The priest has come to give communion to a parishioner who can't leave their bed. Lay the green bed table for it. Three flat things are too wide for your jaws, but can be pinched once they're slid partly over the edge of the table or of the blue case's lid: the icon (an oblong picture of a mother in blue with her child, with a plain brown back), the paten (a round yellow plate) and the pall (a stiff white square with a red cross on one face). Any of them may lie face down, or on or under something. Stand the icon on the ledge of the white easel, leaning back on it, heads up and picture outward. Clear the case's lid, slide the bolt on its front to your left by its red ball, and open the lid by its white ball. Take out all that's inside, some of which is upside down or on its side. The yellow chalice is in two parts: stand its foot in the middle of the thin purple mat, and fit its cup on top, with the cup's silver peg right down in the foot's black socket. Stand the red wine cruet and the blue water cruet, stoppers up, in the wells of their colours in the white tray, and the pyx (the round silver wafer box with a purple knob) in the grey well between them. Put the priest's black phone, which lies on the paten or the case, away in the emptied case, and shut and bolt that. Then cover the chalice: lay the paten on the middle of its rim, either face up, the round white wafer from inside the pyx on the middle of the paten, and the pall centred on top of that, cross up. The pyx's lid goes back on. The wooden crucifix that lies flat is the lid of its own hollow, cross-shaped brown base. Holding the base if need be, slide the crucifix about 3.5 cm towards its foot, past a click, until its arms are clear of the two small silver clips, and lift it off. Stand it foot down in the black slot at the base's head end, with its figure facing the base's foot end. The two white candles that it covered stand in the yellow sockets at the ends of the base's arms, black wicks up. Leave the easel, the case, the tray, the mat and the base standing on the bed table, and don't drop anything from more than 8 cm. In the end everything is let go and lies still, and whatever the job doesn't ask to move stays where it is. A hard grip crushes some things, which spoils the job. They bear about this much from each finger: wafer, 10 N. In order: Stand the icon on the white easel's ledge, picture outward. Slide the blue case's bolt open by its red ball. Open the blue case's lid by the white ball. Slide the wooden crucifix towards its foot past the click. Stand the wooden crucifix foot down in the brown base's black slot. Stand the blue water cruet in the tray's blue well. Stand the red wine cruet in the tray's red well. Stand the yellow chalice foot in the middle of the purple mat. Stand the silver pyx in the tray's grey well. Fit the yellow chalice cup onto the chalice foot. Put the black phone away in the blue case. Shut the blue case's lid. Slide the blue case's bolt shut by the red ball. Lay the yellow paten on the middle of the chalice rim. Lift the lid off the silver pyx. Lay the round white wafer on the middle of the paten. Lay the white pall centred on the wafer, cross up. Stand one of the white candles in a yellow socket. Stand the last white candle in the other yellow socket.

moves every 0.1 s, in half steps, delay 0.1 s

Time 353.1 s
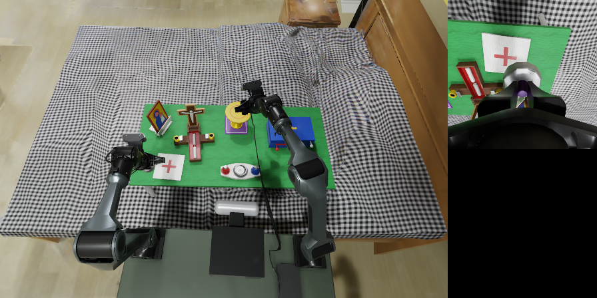C562 R533721419482579559403497474056 L436727355500594535400501497013

R545500465498510498500 L561506490498522500500
R550506459498512498500 L570508493498524502500
R559508450496514496500 L584508496500530502500
R545510467496510496500 L562508498500522502500
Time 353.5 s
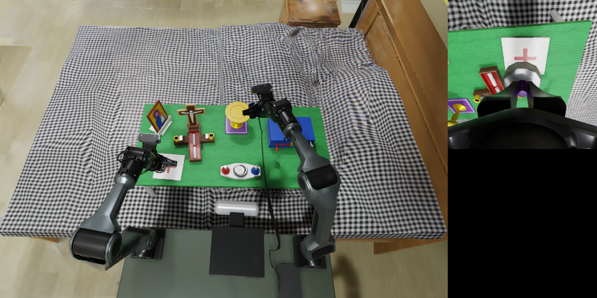C562 R541717411486579560402497480056 L447727353505594535401501511013

R545514467496510496500 L563508504500522500500
R550520459496512496500 L571506509502524500500
R561524448494514497500 L586506512502530500500
R547524467494510497500 L563504510502522500500
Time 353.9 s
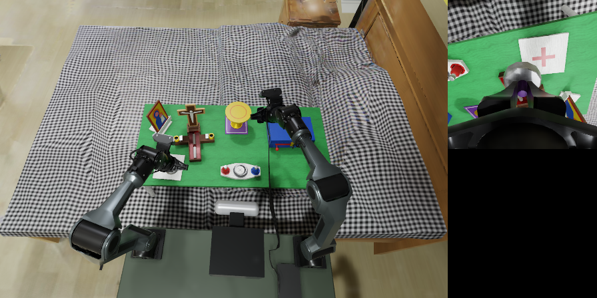C562 R549715404489579560401497486056 L458728353509594533403500524013

R547526467494510497500 L565506510502522500500
R552530461494510497500 L573506509502526500500
R561534450491512495500 L590508511502532500500
R547532467491510495500 L567504507504524500500
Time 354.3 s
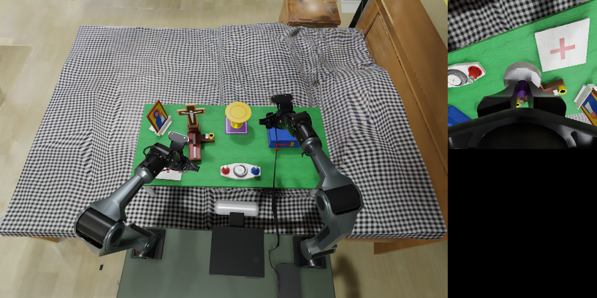C562 R557713396492579560400496492056 L469730355512594531407500537013

R545534467491510495500 L569504507504524498500
R550538459492510497500 L575506509502526498500
R561544448489512495500 L590506511502530498500
R547542467489510495500 L569502507504524498500
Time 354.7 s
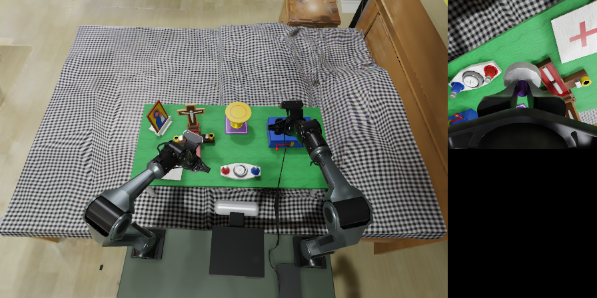C562 R565713388496580560400496498056 L480731357516594529413500549013

R545544467489510495500 L569504507504524498500
R550546461490510497500 L577504508504526498500
R561550450488512497500 L590506511504530496500
R547548467487508495500 L569500505504522496500
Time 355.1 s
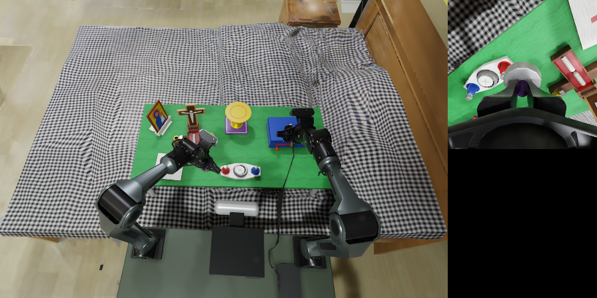C562 R573713381500580560400496505056 L491734358519595526420499560013

R543548466487508495500 L569502505504522496500
R548552459486508497500 L575504509504524496500
R559556450486512497500 L588506511503528494500
R543552466486508497500 L567500505503520494500
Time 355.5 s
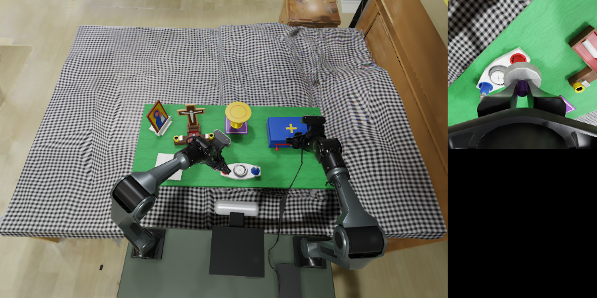C562 R582713373504580560401497511056 L502738360522595523428500570013

R541554466486508497500 L567502505503516494500
R546556461484508498500 L573506509503512494500
R557560450484510500500 L584512514503512494500
R541556466484508500500 L563502508505508493500
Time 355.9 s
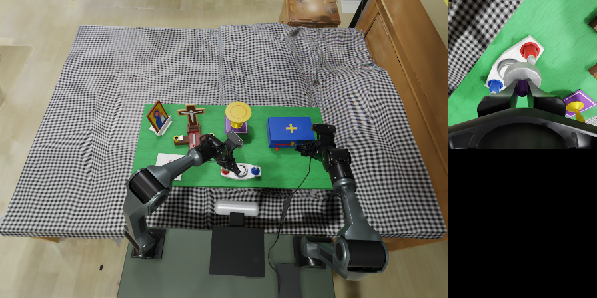C562 R590715366508580559402497517056 L512743363523595520435500576013

R541558464482508500500 L555510507505504493500
R546562459482510502500 L551520511505502491500
R553566451482512502500 L554528515505500491500
R538562462482508502500 L543514512505500493500
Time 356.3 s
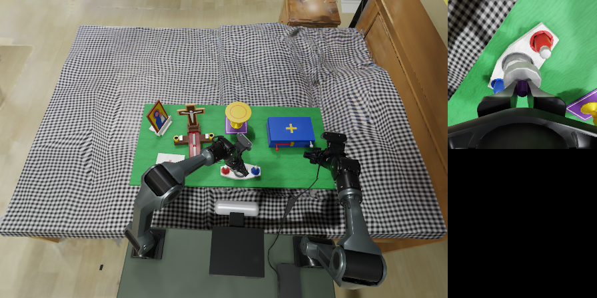C562 R597716358512580558403498523056 L520751364524595519437500578013

R531560471482506502500 L529490505505500493500
R528558477482506504500 L518470502507502491500
R528560477482506504500 L512460503507502491500
R522560480482506506500 L512460503507502491500
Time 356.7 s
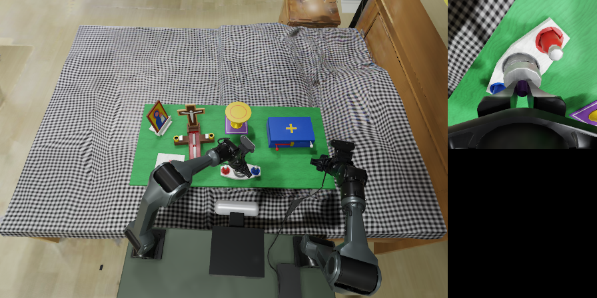C562 R603718352516581556404499528056 L523756365523596518436501577012

R519556484482506506500 L510462501507502491500
R515554488484504506500 L510462501507500491500
R513552491484504506500 L510464501507500493500
R511554491484502506500 L506472499504500496500
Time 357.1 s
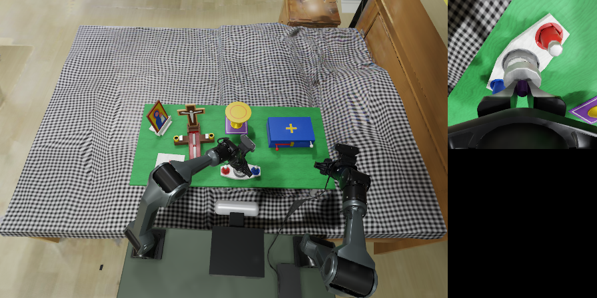C562 R606720349518581555405499531056 L524754366525595520437500577012

R511554491482502506500 L504486498
R509552493482502506500 L500494500
R506550495484502506500
R502550498485502508500
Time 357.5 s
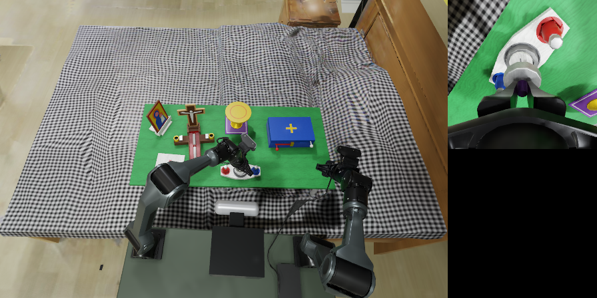C562 R608721348519582555406500533056 L525752366527594521437500578012

R502548500485500508500
R500548502485500508500
R500548502485500508500
R498548502485500508500
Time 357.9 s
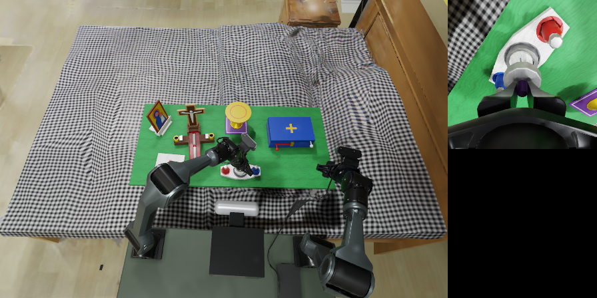C562 R609721347519582554406500533056 L525751366526594521437500577012

R498544502484500506500
R498534502488500505500
R498520502492500503500
R498510500
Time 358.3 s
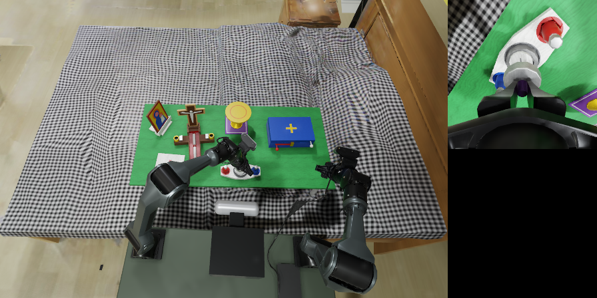C562 R609726347517585550406499534056 L525751366526594521437500577012

R498504500
hold
hold
hold
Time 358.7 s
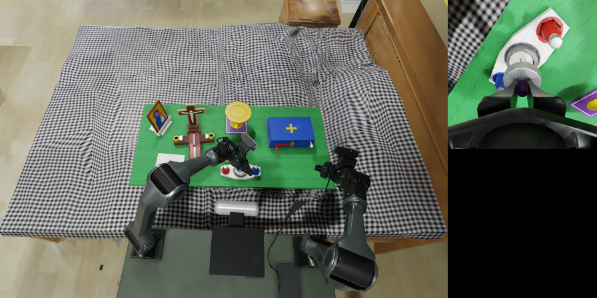C562 R608727348516586549406499533056 L525751366526594521437500577012

hold
L500508500
L502518502
L504524502
L504530504
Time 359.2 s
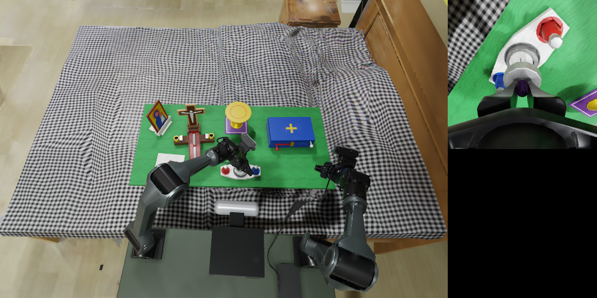C562 R608727348517586549406499533056 L525751366526594521437500577012

L504530504
L502532502
L502532502
L502532502500502500500
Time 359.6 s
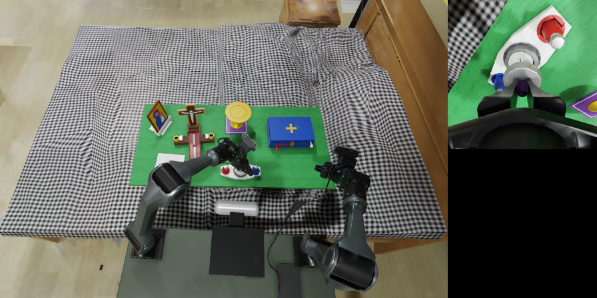C562 R608727348517586549406499533056 L526754366527594521437500577012

L502532500
L502534500
L504532500
L502526500
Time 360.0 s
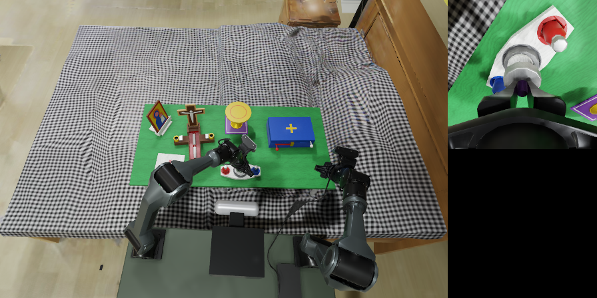C562 R608727348517586549406499533056 L526756367527594522437500577012

L502520500
L502516498
L502516498
L502516498
L502516498
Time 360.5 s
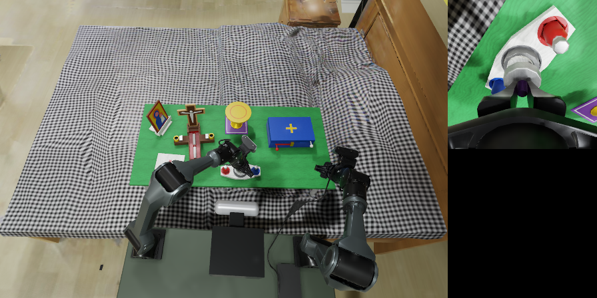C562 R608727347517586549406499533056 L526757367527594522437500577012

L502514498
L500508498
L500504498
hold
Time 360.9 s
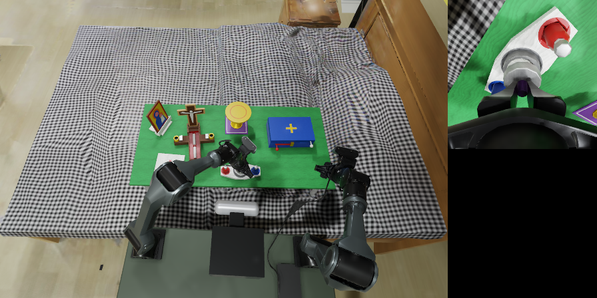C562 R608727347517586549406499533056 L526759367527594521437500578012

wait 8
L500506500
L500512500
L500514500
L500512500
L500512500
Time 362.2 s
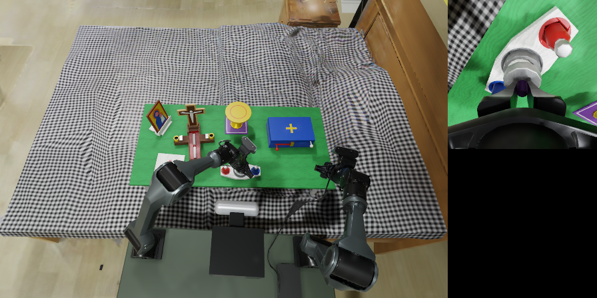C562 R608727347517586549406499533056 L526759367527594522437500578012

L500512500
L500512500
L498512498
L498512498
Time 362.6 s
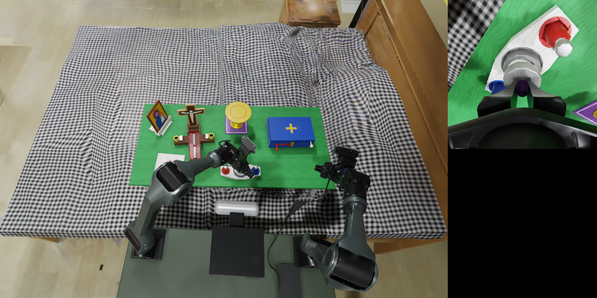C562 R608727347517586549406499533056 L526759367527594522437500578012

L498512498
L498512498
L500500498
L500490500500500500500
L500492500
L500492500
L498492500
L498494498
L500494498
L500492500
L498494500
L498494500
L500494498
L500494498
L500494500
L500494500
L500494502
